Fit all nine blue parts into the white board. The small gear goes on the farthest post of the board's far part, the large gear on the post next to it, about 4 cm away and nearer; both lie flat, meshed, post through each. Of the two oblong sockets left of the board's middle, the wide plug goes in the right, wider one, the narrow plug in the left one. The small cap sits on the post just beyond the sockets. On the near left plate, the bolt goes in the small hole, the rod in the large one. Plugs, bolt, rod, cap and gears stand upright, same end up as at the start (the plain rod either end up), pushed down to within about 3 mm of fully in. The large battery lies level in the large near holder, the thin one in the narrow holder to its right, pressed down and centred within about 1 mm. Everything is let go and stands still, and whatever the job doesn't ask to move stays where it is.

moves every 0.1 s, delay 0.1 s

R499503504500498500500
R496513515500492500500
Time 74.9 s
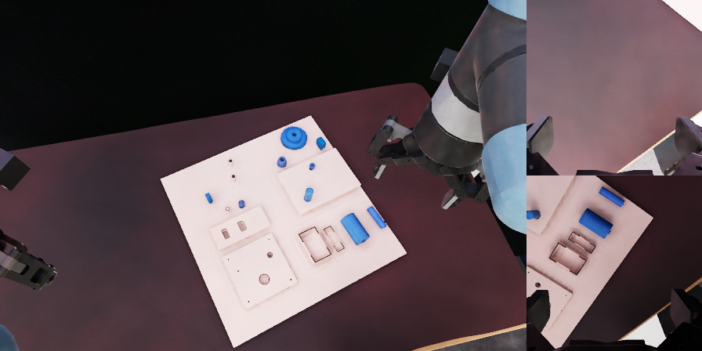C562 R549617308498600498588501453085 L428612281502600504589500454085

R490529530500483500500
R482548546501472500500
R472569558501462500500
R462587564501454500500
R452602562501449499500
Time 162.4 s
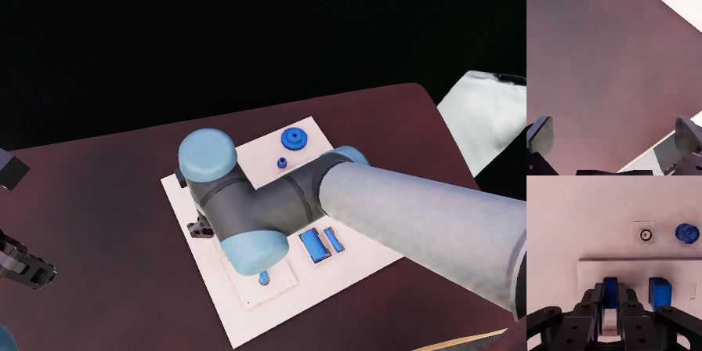C562 R480682316499600500589500546009 L428612281502600504589500454085

R500503500
R500503500
R500503500
hold
hold
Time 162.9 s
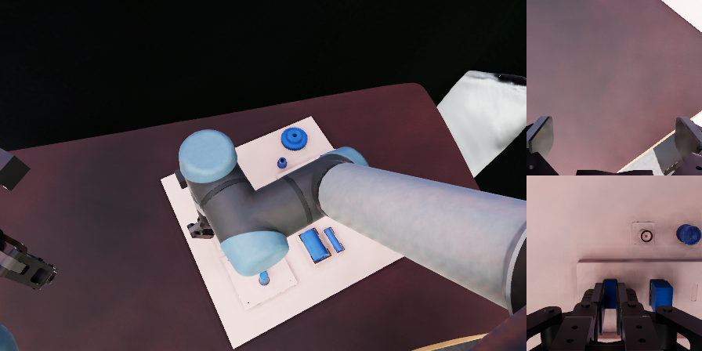C562 R480683316499600500589500546009 L428612281502600504589500454085

hold
hold
hold
R500500500500500500514
R500499500500500500513
R500493500500500500513
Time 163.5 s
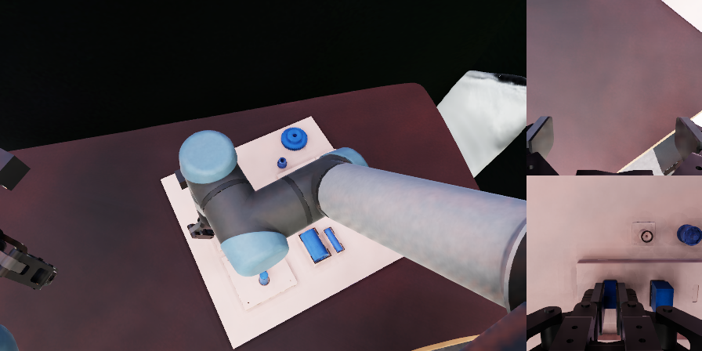C562 R480683316499600500589500546009 L428612281502600504589500454085

R500487500500500500513
R500482500
R500477500
R500474501
R499479501
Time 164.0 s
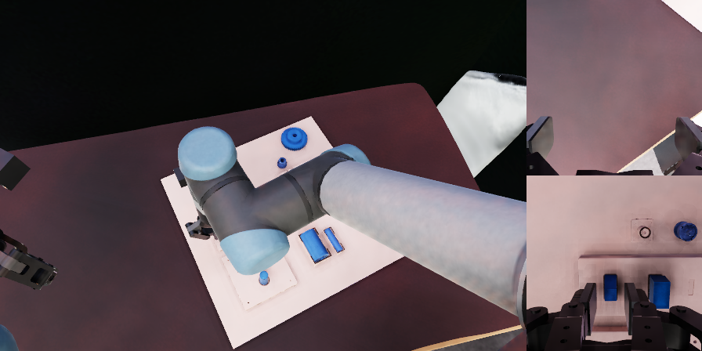C562 R480680316500600500589500546022 L428612281502600504589500454085

R499484501
R499489502
R499493502
R499495502
R499496501
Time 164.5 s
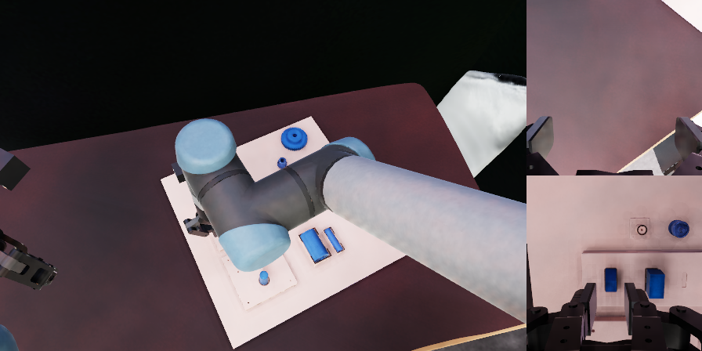C562 R480676316500600500589500546022 L428612281502600504589500454085

R500498501
hold
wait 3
R507504518
R521509550
R530512566
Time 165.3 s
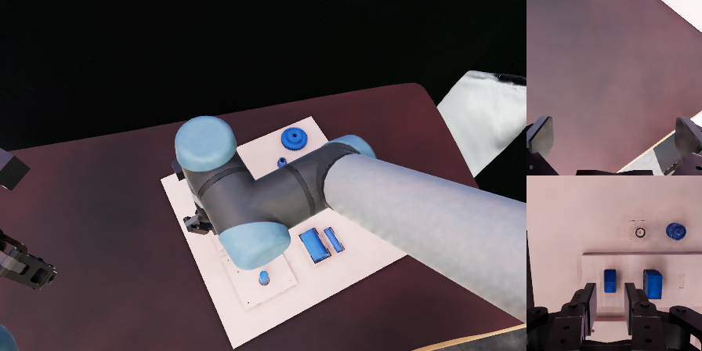C562 R481675317499600500589500546022 L428612281502600504589500454085

R527511558
R520509542
R512506524
R506504512
R503503506
